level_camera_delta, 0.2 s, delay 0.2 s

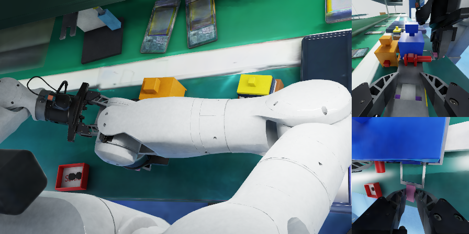R -485 774 286, -42 90 10, 86 43 -27, 19. L -546 762 406, 84 52 -18, -22 2 -97, 46. Camera 817, -41 82 41, 89 45 0

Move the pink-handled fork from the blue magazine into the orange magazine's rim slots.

R493500481500499500481 L500497499499500502499
